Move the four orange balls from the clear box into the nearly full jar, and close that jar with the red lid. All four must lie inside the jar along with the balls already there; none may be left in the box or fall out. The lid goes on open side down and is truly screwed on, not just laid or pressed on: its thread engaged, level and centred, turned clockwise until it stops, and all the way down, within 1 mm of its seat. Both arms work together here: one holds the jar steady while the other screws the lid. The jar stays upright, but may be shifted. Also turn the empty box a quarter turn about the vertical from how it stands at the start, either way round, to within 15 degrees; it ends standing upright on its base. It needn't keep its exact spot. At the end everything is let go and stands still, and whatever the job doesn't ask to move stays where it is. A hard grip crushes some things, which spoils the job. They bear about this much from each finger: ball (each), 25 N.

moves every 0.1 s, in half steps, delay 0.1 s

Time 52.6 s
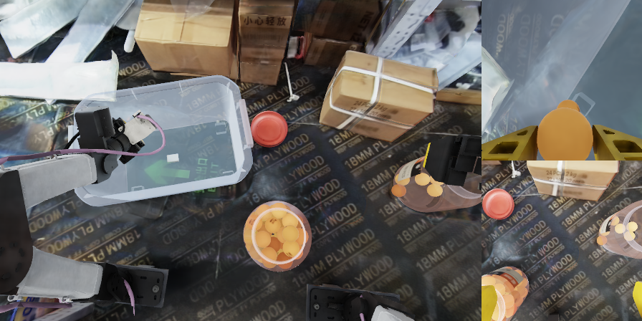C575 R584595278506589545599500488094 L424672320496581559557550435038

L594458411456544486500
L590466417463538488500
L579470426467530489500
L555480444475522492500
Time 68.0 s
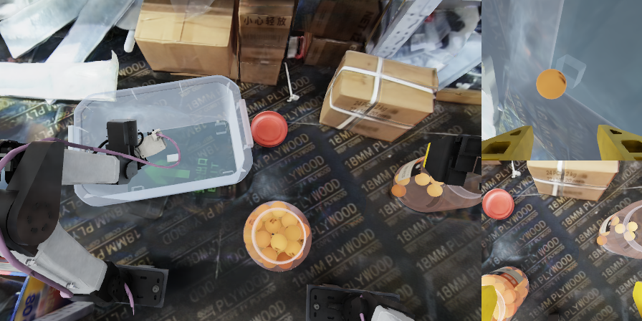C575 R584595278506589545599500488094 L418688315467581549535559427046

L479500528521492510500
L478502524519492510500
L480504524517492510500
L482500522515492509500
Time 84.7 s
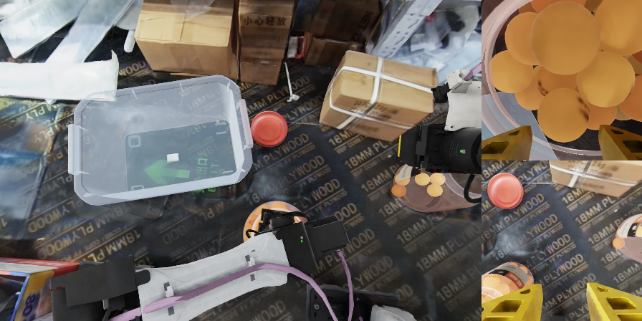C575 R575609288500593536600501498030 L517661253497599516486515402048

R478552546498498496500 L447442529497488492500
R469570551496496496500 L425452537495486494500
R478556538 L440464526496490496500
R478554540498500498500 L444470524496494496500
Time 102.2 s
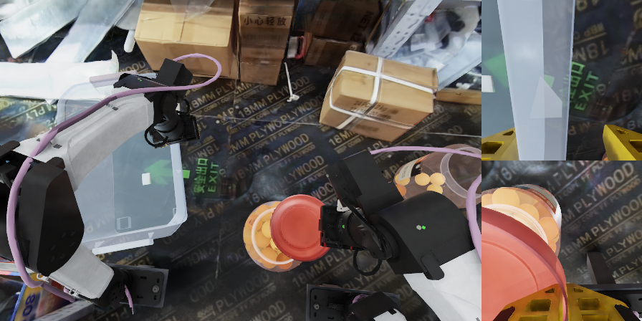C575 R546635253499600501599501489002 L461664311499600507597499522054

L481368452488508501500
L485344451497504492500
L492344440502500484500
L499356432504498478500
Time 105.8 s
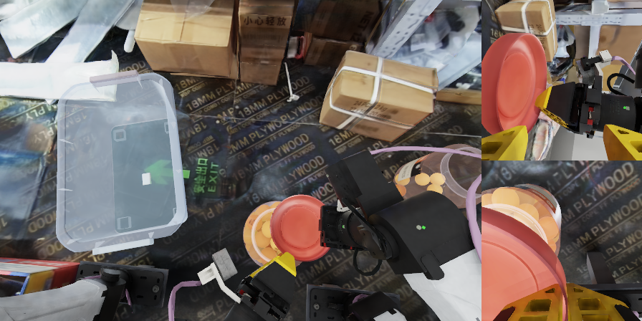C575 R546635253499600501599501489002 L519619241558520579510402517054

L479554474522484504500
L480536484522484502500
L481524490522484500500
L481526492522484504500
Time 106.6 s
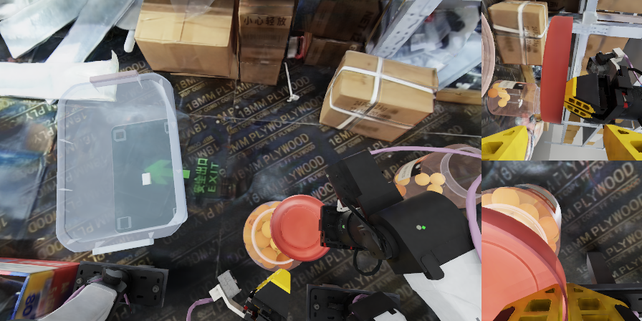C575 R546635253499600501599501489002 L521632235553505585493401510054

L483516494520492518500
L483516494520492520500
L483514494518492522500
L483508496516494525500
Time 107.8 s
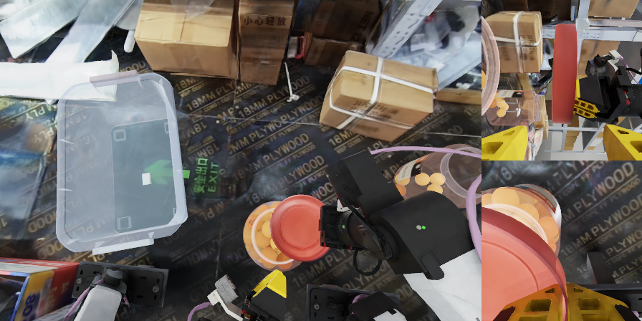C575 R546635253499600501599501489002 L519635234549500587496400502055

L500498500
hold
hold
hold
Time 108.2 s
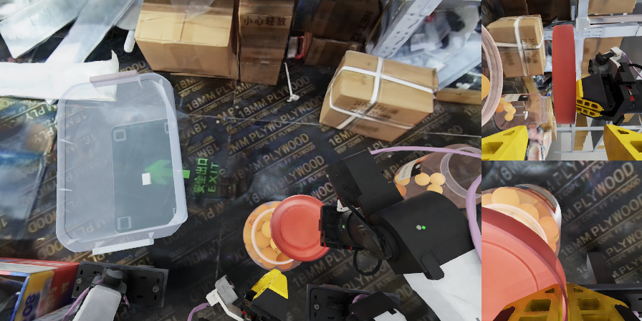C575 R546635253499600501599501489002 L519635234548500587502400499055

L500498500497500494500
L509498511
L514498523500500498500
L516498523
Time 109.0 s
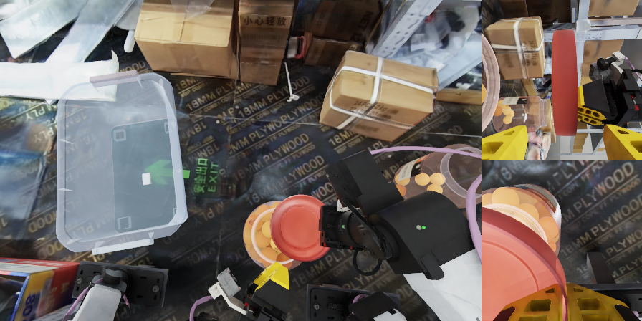C575 R546635253499600501599501489002 L520635237548500588501400499055

L519498514
L521498514
L522498518
L522498516
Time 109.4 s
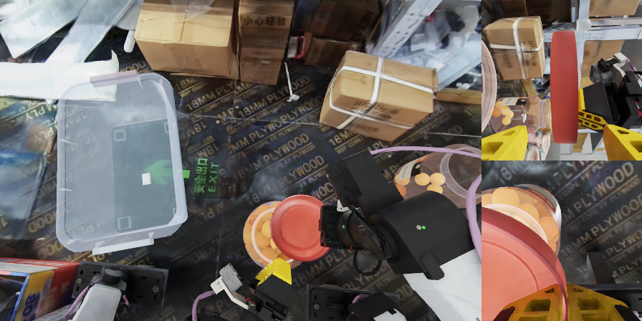C575 R546635253499600501599501489002 L521635239548500588501400500055

L517500512
L515502507
L513502505
L513502505
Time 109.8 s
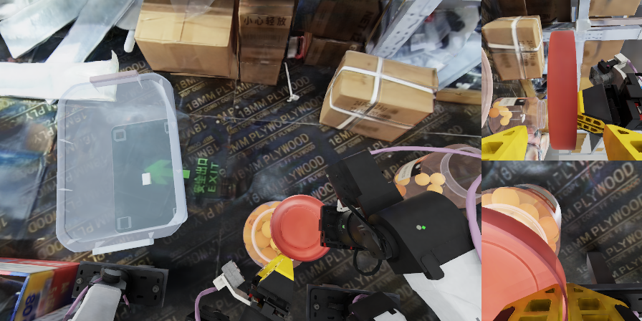C575 R546635253499600501599501489002 L522634241548500588500400500055

L513502505
L510504503
L506506501
L502506500
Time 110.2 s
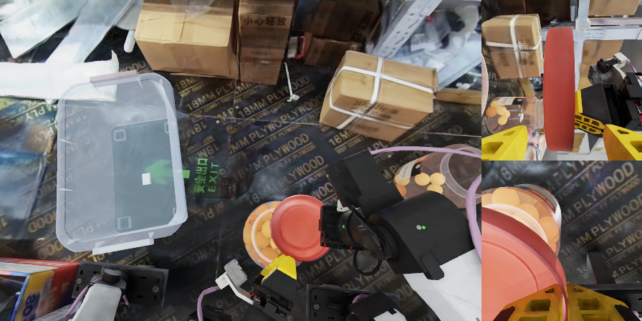C575 R546635253499600501599501489002 L523634241548500588500400500055

hold
hold
hold
L500500502500500500460
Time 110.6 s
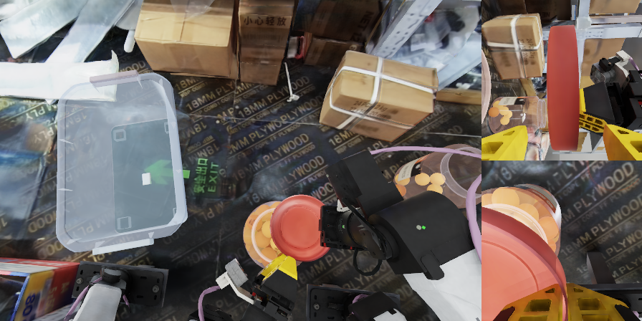C575 R546635253499600501599501489002 L524634241549500587501400500055

L500500500500500500460
L500500500500500500465
L500500500500500498481
L500500500500500498482
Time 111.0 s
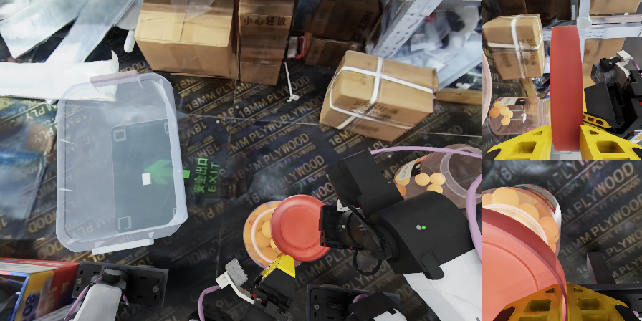C575 R546636253499600501599501489002 L524635241549500587501400499020

L500498500500500498482
hold
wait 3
R500498500498500500529
R500498500498500500529
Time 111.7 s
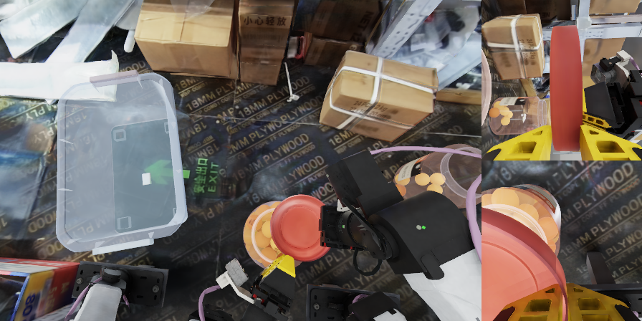C575 R546636253499600501599501489006 L524635241549500587501400499020

R498498500500500500519
hold
hold
hold
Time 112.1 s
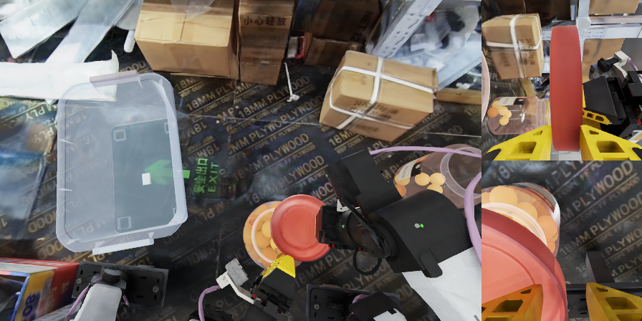C575 R546636253500600500599500489030 L524634241549500587500400500020

R502476502
R506456501
R535454507
R565468508
R558486500
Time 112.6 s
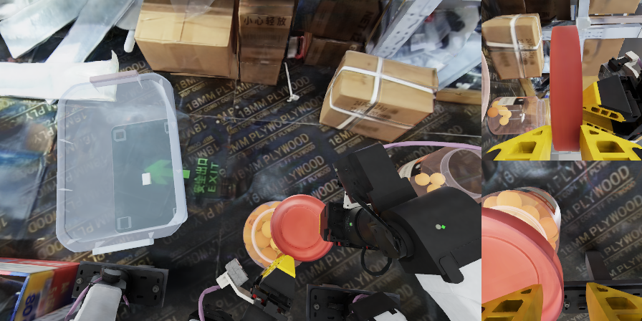C575 R548631255499600501599501488030 L524634241549500587500400500020

R552510501498492498500
R549530503502488500500 L500502500500500498490
R553540507502492500500
R535530507504492500500 L500502500522500538490
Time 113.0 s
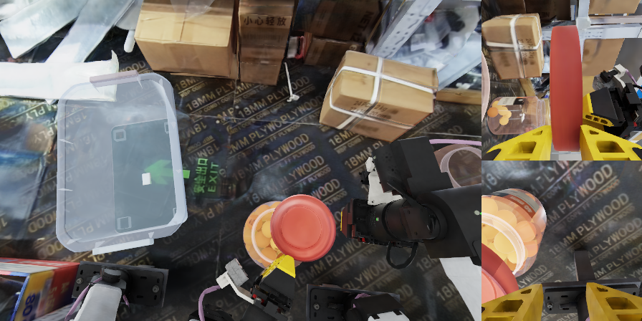C575 R558633255500600498599500486030 L524634241549500587500400500020

R511512511506490499500 L500500500544500578490
R501504510506492499500 L500500500561500609490
R503504506504496500500 L500500500570500626490
R502504504 L500500500575500633490
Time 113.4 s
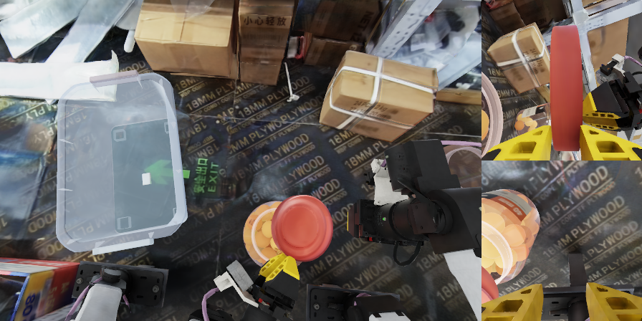C575 R561635255499600499599500488030 L524635241549500587533408481020

R502504504 L500500500578500639490
R500504502 L500500500578498641490
L500500500578498641490
L500500500578498643490
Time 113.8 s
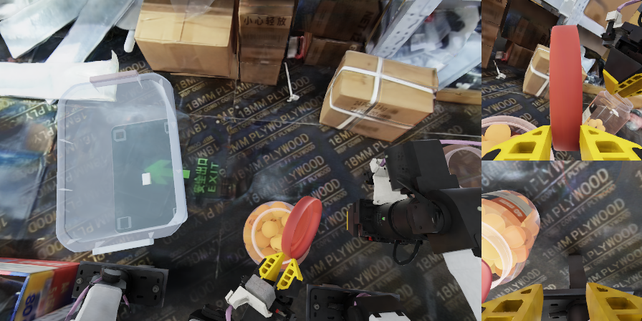C575 R561635256499600500599501489030 L524635241549500587579459455020

L500500500580498643490
L500498500580498643490
L500498500580498643490
L500498500578498641490
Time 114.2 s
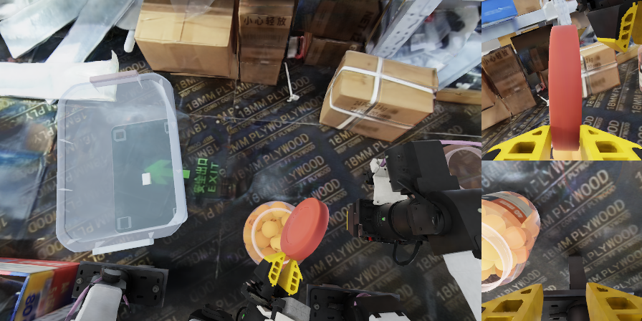C575 R561635256499600500599501489030 L524635241549500587581537454020

L500498500578498639490
L500498500578498639490
L502498500578498641490
L487516495550504604490
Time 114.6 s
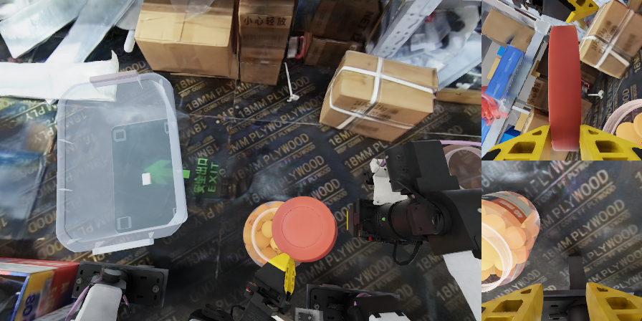C575 R561635256499600500599501489030 L524635241549500587534592481020

L477532490524506566490
L469538489503506536490
L475524490498504516490
L479520488492504505490
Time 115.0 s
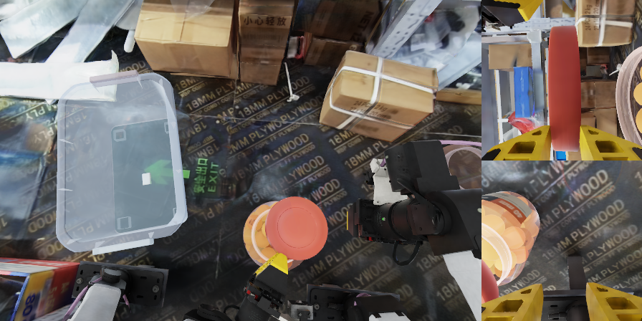C575 R561635256500600500599500489030 L521640241549505587496600496020

L479520490490504499490
L477518490488504497490
L479514492489504495490
L481512492489502493490
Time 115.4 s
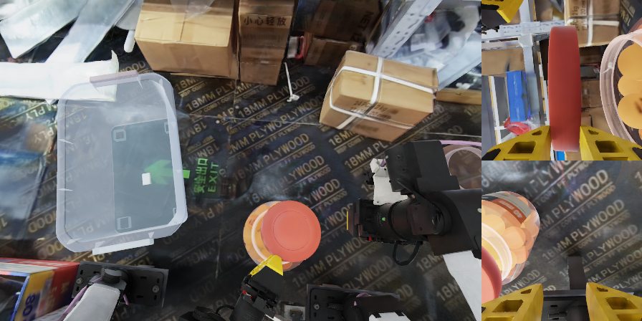C575 R561635256500600500599500489030 L519644240551510585491599494020

L481512494489502493490
L481508492489502493490
L481506492489502493490
L485502493491500493490
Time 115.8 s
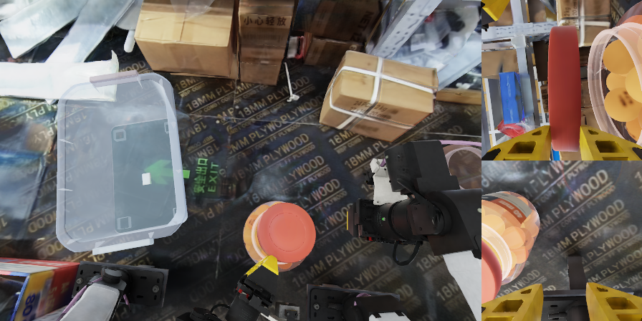C575 R561635256500600500599500489030 L517647240552514584489599491020

L489498495493500491490
L492494497495500490490
L494490497495500490490
L492490497495500490490
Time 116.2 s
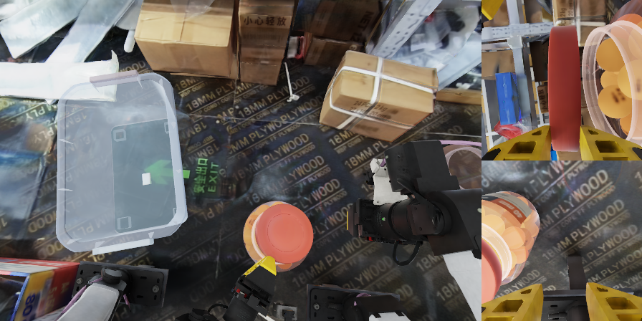C575 R561635256500600500599500489030 L516648239552515584488599489020

L494490497495498488490
L494490497497498490490
L496494498499498494490
L496496500
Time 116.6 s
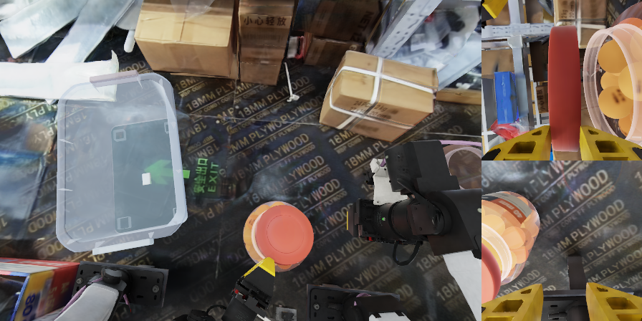C575 R561635256500600500599500489030 L516647239553515583491599487020

L496496502
L498494502
L498494502
L498496500
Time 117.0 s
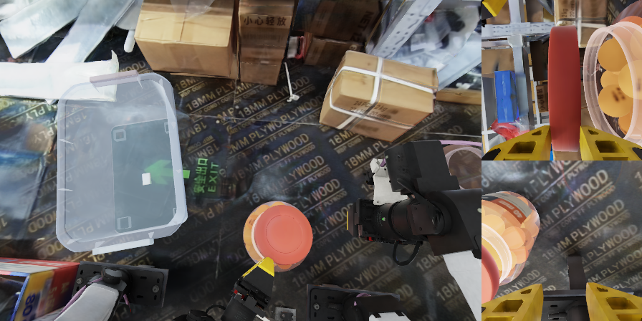C575 R561635256500600500599500489030 L515647239552515584491599488020

hold
hold
hold
hold
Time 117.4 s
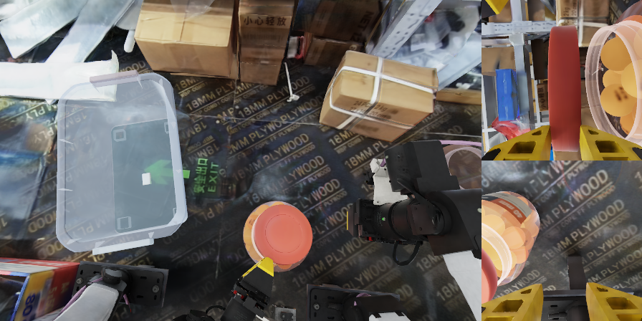C575 R561635256500600500599500489030 L515647239552514584493599488020

hold
L506510501500496500490
L510520501498490500490
L512528499498488502490
L514536499500486504490
L504540502503490506490
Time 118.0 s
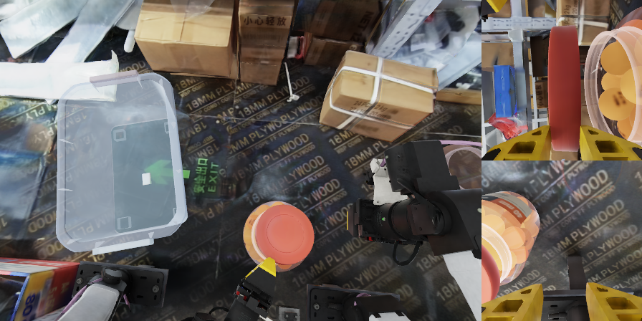C575 R561635256500600500599500489030 L517648238549514586496599486020

L498540502503494508490
L498528502503496508490
L500520502503498506490
L502518500
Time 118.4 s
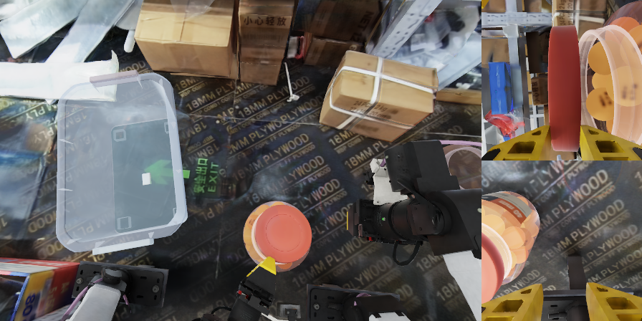C575 R561635256500600500599500489030 L517651239547515587495599486020

L500518498
L497516494502500504490
L495514492502502504490
L493514491502504504490
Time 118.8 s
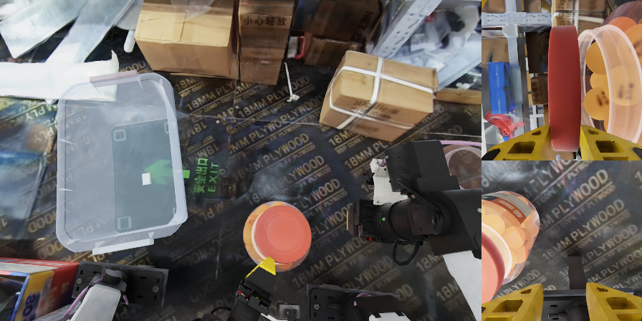C575 R561635256500600500599500489030 L516652238547515587495599486020

L491518495503502506490
L494520497503502506490
L496518498503502506490
L496518500503500506490
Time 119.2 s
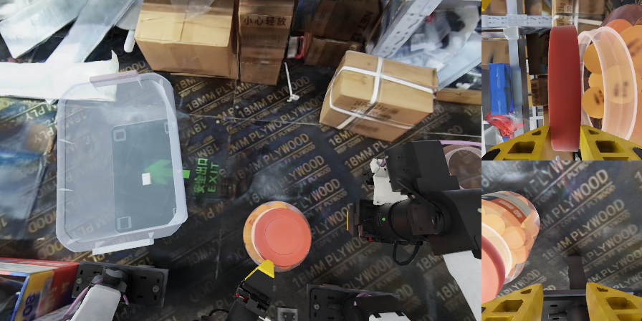C575 R561635256500600500599500489030 L516652237549514586496599486020

L496518500503500508490
L498518500503500510490
L498518500503500510490
L500516500503502508490
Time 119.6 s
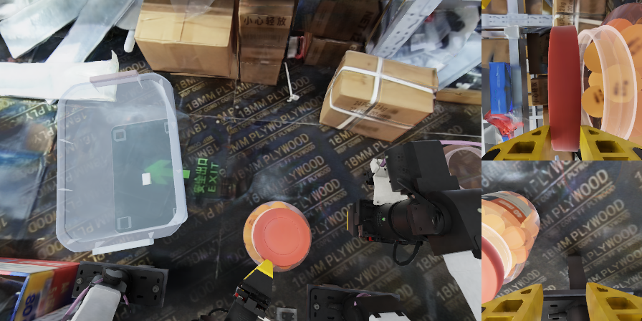C575 R561635256500600500599500489030 L515653237548514587496599487020

L504514498501502506490
L506512495499504506490
L506510495499506506490
L504510496497506506490
